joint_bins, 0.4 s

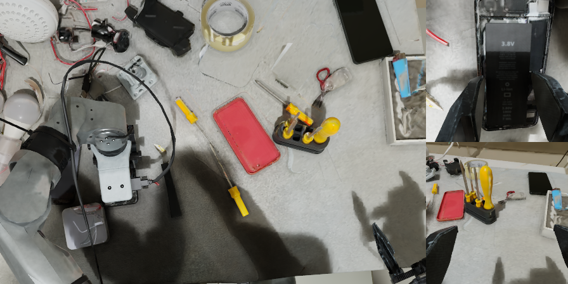R joints 17 -15 -71 -40 21 46 83, 163 -279 156, 89 37 -27, 38 -92 -2, 82. L joints -92 55 -107 28 0 -60 -68, 252 177 26, -24 8 -97, -15 98 12, 38. Camera 153 5 832, 18 0 -98, 1 -100 0

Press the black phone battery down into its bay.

128 128 128 128 128 128 128 255 129 133 130 117 131 134 134 96
